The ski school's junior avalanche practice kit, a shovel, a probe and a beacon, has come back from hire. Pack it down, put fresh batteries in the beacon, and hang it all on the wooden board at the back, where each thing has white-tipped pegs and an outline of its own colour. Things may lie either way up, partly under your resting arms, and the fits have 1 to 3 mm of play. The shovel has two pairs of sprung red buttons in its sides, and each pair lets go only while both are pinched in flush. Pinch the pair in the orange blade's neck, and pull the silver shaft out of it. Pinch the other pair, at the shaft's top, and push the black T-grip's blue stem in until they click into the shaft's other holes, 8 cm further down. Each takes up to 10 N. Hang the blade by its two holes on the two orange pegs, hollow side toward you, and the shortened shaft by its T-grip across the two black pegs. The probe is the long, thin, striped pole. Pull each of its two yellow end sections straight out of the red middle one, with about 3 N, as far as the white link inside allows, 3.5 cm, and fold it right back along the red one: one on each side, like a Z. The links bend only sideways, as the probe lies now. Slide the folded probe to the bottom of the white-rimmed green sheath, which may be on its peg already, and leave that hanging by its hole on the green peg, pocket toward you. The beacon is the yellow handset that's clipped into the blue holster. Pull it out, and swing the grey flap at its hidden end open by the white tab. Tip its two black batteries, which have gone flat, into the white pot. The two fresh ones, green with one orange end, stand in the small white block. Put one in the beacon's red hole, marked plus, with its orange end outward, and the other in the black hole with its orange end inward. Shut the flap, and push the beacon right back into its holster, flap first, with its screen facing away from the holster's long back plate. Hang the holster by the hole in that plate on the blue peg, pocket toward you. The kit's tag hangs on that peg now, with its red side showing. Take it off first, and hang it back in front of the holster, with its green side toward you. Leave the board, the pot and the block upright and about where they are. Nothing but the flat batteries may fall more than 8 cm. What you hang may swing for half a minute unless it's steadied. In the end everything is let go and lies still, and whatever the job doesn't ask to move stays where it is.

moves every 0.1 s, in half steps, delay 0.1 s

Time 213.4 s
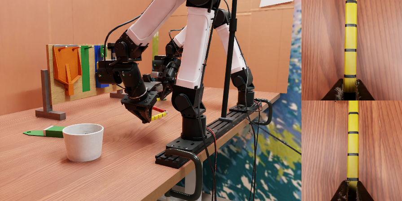C511 R510564572463579451419498559011 L504565484527587542584501445012

R446508432497504492490 L569514549493490485490
R457508423497502492490 L557514556493492485490
R468508416497502492490 L546512559493494485490
R485510412497502492490 L530512565495496487490
R499512407497502492490 L515510570495500491490
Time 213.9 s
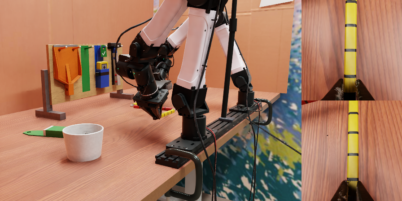C511 R500564559463579450418498557011 L510565497526587543584502445012

R519514409497500492490 L503512571497502492490
R531512415499500494490 L489512573500502496490
R537512427500498496490 L480516564
R545518436501496494490 L477518554
R539518454501496494490 L487520535
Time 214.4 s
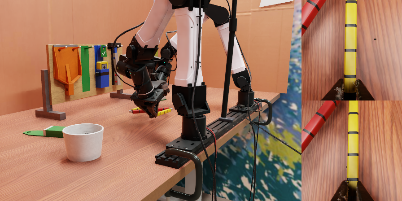C511 R502567545464578449417499556011 L506567509528587541582501443012

R531518467 L496518522
R524512478 L503514512
R522506480 L503510510
R522506480 L505508509
R522506480 L505508509
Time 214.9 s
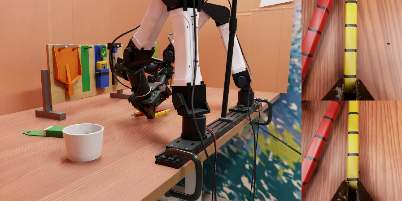C511 R504568544465578449417499556011 L505569511528587541582500443012

R522506480 L505508509
R522506480 L505508509
R516504485 L505506507
R509500495 L504502504
L502502502
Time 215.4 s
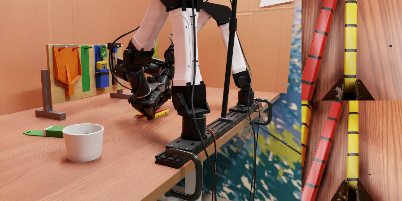C511 R506569542467579449417501555011 L505570512529586542583499444012

hold
hold
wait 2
R500500498500498502514 L500502498498500500514
R500500498500498502508 L500502498498500500509
R500500500500498502506 L500500500500500500506
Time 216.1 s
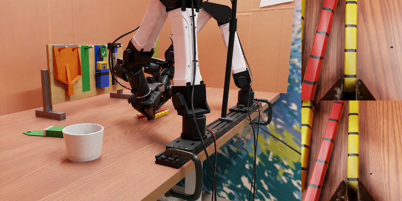C511 R506568541466579449417500555021 L505570512529586541583498445022

R502506500
R502508502 L500496500
R502508502 L500496500
R500508502 L500496502
R500502502 L502492502
R500498502 L502486502
R500478500 L500468500
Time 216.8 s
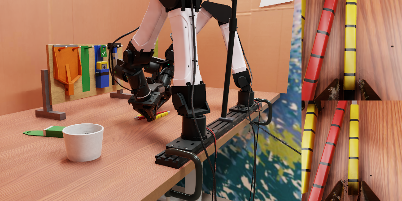C511 R506568541466578448416500555020 L505570512529586541583498445021

R500456498 L498448502
R496440496493496507540 L490440503502492502540
R486428495486494519540 L483444504502486504540
R498434498469492533540 L465458485494468501536
R516442502454492542533 L449468467486452497518
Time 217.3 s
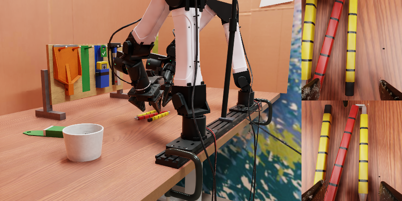C511 R508561539465574442415501552071 L504562511528587540586496449069

R541466514448496541521 L430468455482436496509
R555482515448498537505 L423468450482430496500
R542494518463502525500 L421466448482428496500
R530504519477504512500 L421466446480428496500
R513506513487502505500 L421466446480428498500
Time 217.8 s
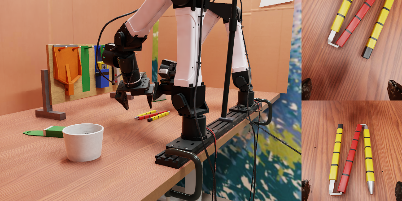C511 R517559543451549427416498555092 L491558501516591537599486490077

R505508509492502501500 L421466446480428498500
R504508502494502497500 L421466442480428498500
R504508502494502497500 L421466442480428498500
R504508504 L424470440480428498500
R501508506 L424476438478428496500
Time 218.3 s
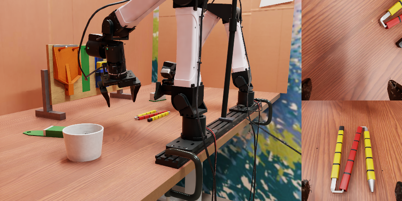C511 R517559544451546426416499555092 L477551491504595530592485535077

R502508504 L426482436477426494500
R500504502 L426484434477426494500
L426482434477426494500
L426480432477426494500
L428482433477426494500
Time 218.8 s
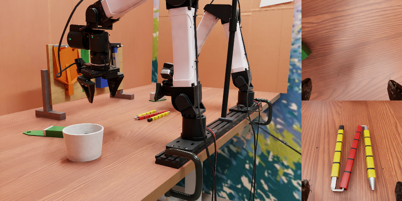C511 R517560544451546426417500555092 L462546480498599517566489574077

L428482433477426494500
L430482435477430494500
L432484435476432496500
L445506448482448496500
L456526459486462499500
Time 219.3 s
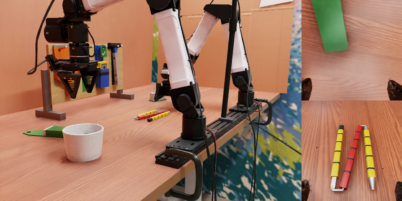C511 R517560544451546426417500555092 L449542470498600504530496595077

L477540472490480497500
L488542481492492497500
L495530485494496497500
L506526482494498495500
L508526483493498493500
